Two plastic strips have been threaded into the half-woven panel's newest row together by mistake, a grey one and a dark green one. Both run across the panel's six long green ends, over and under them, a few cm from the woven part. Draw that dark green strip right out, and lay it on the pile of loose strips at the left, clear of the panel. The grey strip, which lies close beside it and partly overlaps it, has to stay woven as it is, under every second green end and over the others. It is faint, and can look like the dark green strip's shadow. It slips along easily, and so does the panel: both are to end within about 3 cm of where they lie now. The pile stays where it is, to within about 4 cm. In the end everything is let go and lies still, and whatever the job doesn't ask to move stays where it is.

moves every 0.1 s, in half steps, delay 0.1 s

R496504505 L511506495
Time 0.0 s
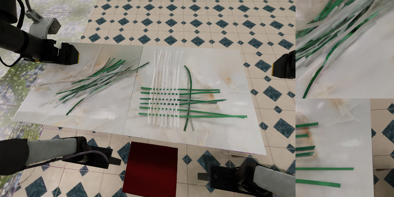C561 R596579310506588546599502485094 L420578335508588547599500484094

R491508508 L521512491497502499500
R483516518497500499493 L544522483494502499493
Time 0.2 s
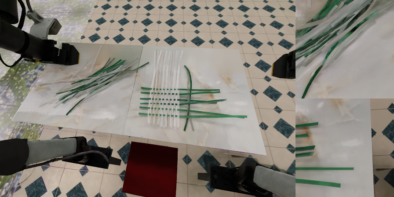C561 R596580310505589545599502485094 L422580334509589545599499484094

R474520529497502499493 L560522475496502498493
R478518529 L554518477499500498500
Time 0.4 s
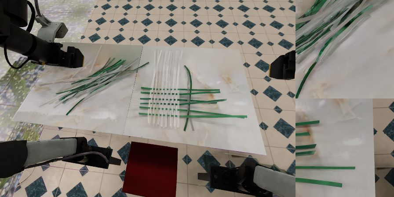C561 R594581311505589545599502487089 L426582333510590543598498481090

R476524530498506501492 L552516478499498498493
R474526534497506499492 L557522477499498498493
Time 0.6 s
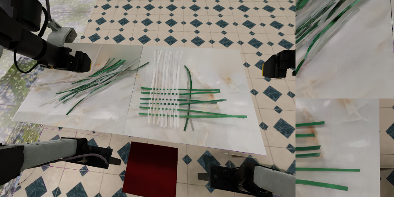C561 R591583314504590544599502487084 L432585330511591540598498479085

R467530538497506499500 L565528475496498498500
R478524529497506499500 L543518482498494497500
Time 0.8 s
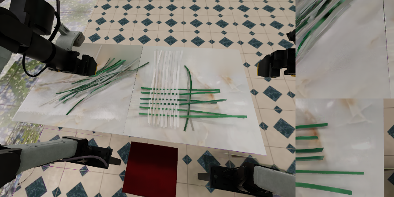C561 R588586317504590543599501488081 L438588327512592537597497476082

R480524528497508499492 L542516484498494497493
R476524532500508500492 L553520482501496497493
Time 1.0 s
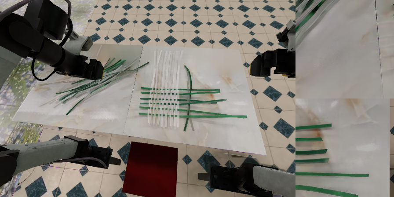C561 R587587318504591542599501488079 L441589326512593536597496477080

R467530541497506499500 L567528475498498497500
R475524528497506499500 L546518482498494497500
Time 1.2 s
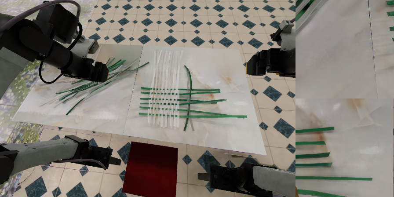C561 R583590322504591541599501488073 L448593323513593533596496474075

R476524530497506499492 L542518484498494497493
R474522534500506500492 L552522485498496497493
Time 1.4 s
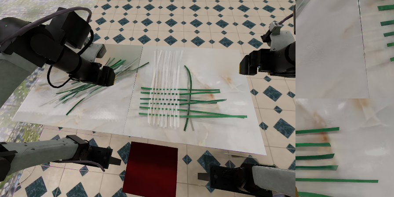C561 R581592323504592540599501487069 L451594322514594532597495475072

R467530541497506499500 L568532477495498496500
R476524530497506499500 L549526487496496498500
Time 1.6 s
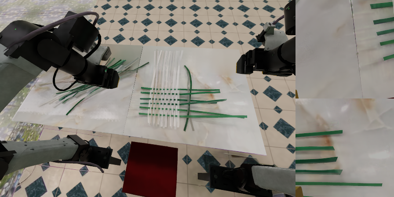C561 R578594326504592539599501488066 L457596319515594531596493473069

R476524530497506499492 L548528486494494499493
R474522534500506500492 L557530485494496499493
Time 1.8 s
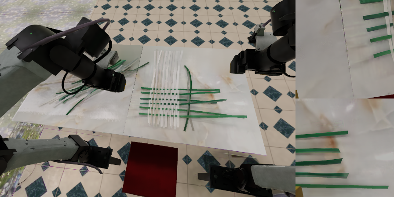C561 R576597328504593537599501487062 L461599318515595529596493473065

R465528542 L570536479493500497500
R474520534 L551528486494498499500
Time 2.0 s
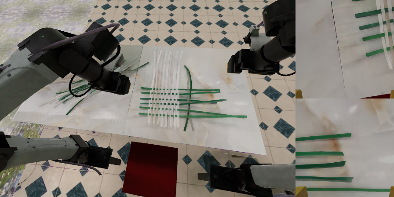C561 R574599331504593537599501487059 L467602316516595526595492471062

R475520531499506498492 L550528484494496499493
R472520535499506498492 L558530483496498498493
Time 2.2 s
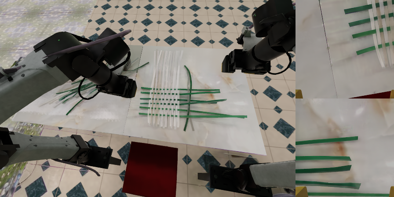C561 R572601332504593535599500487055 L470604314516596525595491472059

R465524545 L570540476494500499500
R474508541504504499500 L548532483
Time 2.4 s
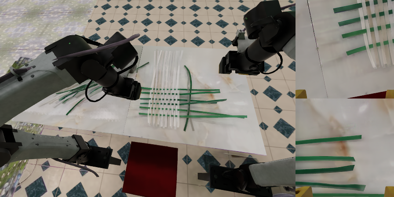C561 R569606334505595532599500487051 L477607312517596523595490470056

R474502541507504500493 L547532484496498501493
R470502546507504500493 L557534485498498501493
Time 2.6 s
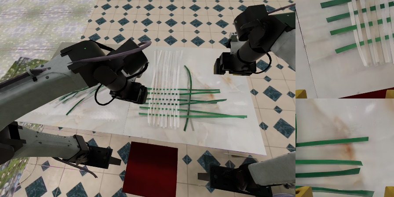C561 R567608336505595531599499487048 L480609311517596521595490470053

R462512551507504500500 L570542479497500502500
R472508542504504499500 L550534484
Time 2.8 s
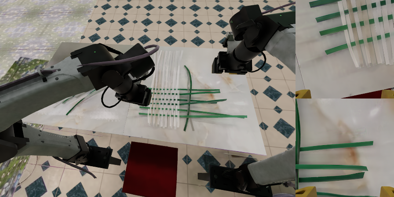C561 R564610339505595531599499487045 L486613308516597519594490468050

R474508541504506499493 L551530486499498503494
R472508545507506500493 L560528485502498499494
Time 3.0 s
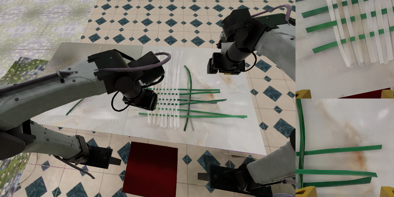C561 R562612341505596529599499487042 L489616307515597518595491469047

R465516549507504500500 L573536481501502502500
R471512540507504500500 L557522489
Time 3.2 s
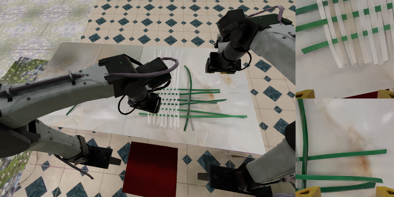C561 R560615343505596529599499487039 L494620304513598516594493467044

R473512539506504501494 L561518491503500498493
R471512543507504500494 L570516490504500495493
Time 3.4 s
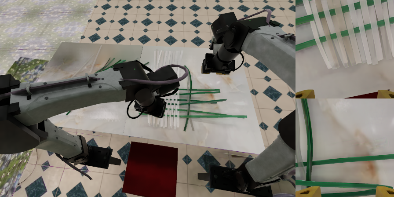C561 R558618344505596528599499486036 L497623303512598515594494467041

R463520550506504501500 L583524484
R471514540506502501500 L562518488502500496500
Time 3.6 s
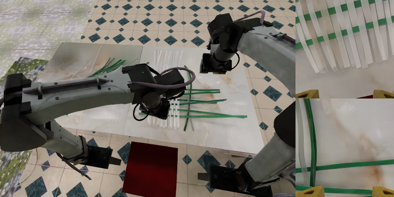C561 R556620347505596527599499486034 L501625301512598515594494466038

R472514542506504501493 L563518490503500498493
R469512544507504500493 L572518489502500496493
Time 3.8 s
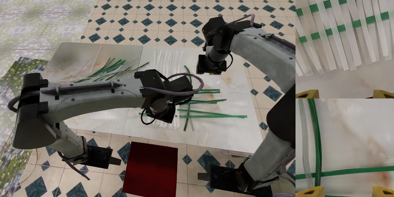C561 R554623348505596526599499486032 L505628300511598514594495465036

R462518548507504500500 L583526482502502496500
R468514540506502501500 L565522486
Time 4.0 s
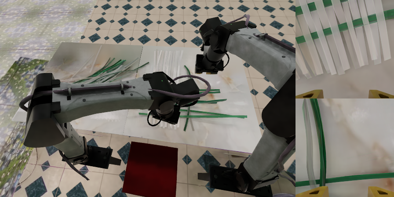C561 R551626351505597526599499486027 L512632298510598514593495464031

R476508537506504501500 L557516489502500496495
R479502537508504502500 L555508493502500496495
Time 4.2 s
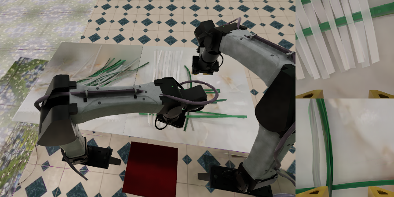C561 R550628353505597524599498486027 L515634296509599513593496464029

R477500534508502502500 L555508493
R479502530507502500500 L548510493
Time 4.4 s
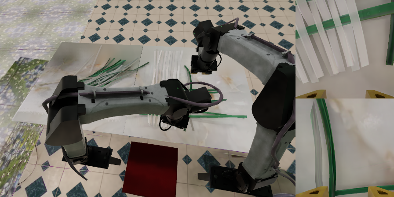C561 R549629354505597524599499486027 L519636295510599513593496464027

R481500529507502500500 L539508494502502496500
R482496528507502500500 L536504496
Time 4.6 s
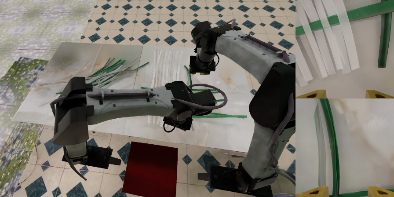C561 R548630355505597524599499486027 L521637295509599513593496463027

R484496527507502500495 L534502497
R486494526507502500495 L536502496
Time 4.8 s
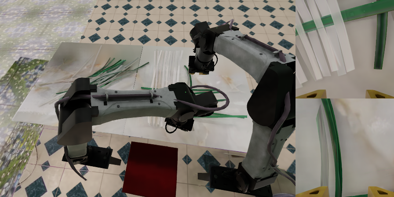C561 R547631355505597524599499486025 L522638294509599513593496463027

R486496523507502500500 L536502496502500496500
R486496523507502500500 L534502497
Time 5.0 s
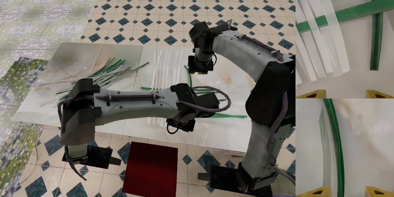C561 R547631356505597524599499486023 L523639294509599513593496463027

R486496523507502500500 L529500498
R488492522507502500500 L521498499
